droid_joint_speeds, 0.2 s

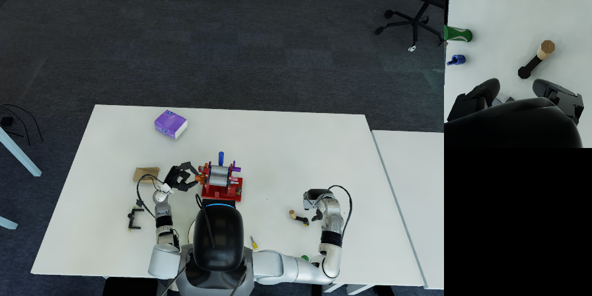R joints -5 -73 -14 11 -21 -15 49, 226 -349 81, -36 9 -93, 92 23 -33, 44, tips -16 57 131, -17 109 128, -50 43 60. L joints -30 7 22 26 1 -26 -40, 329 83 139, -9 -100 -1, 85 -8 53, 21, tips 6 68 123, 8 96 130, 45 40 55. Camera -152 3 1053, 56 -1 -83, 2 -100 3

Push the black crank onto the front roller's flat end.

[0.00, 0.00, 0.00, 0.00, 0.00, 0.00, 0.00, 0.49, 0.000, 0.000, 0.000, 0.000, 0.000, 0.000, 0.000, 0.000, 0.000, 0.00, -0.03, -0.01, -0.04, 0.03, 0.02, 0.02, 1.00, 0.000, 0.000, 0.000, 0.000, 0.000, 0.000, 0.000, 0.000, 0.000]
